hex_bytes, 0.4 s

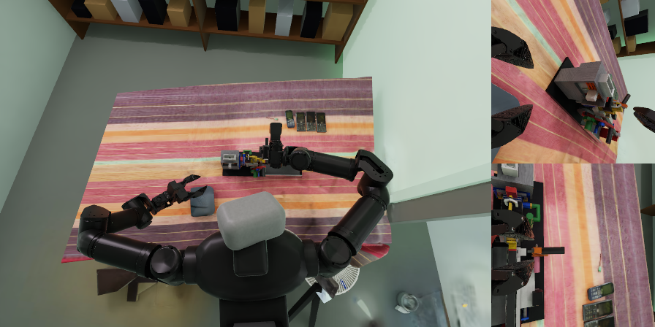R 91 1091 415, -6 88 46, 100 7 -1, 31. L -241 1201 274, 70 49 52, 60 -1 -80, 57. Camera 1286, -1 96 30, 100 2 0

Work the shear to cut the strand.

8717FB8217C38197E2A718008008008008008005EF
